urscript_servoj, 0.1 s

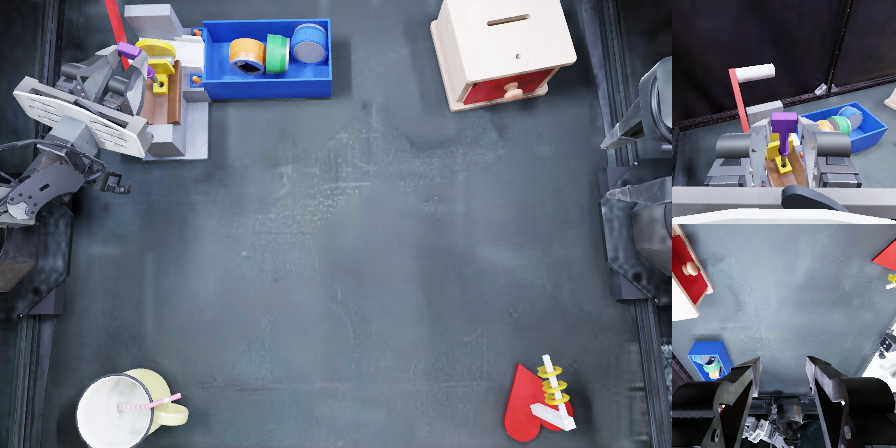R joints -11 -45 30 5 78 -10, 19 -254 289, 0 43 -90, -100 1 1, 39. L joints 3 -20 70 96 59 41, 202 242 170, 87 -36 -32, -37 -93 3, 25. Camera -108 3 744, 18 0 -98, -2 -100 0
servoj([-0.1965, -0.7800, 0.5226, 0.0884, 1.3696, -0.1749]) # right
rq_move(98) # right
servoj([0.0546, -0.3429, 1.2194, 1.6804, 1.0343, 0.7082]) # left
rq_move(153) # left

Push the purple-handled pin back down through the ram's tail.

rq_move(93) # right
servoj([0.0556, -0.3361, 1.2179, 1.6846, 1.0323, 0.6950]) # left
rq_move(255) # left
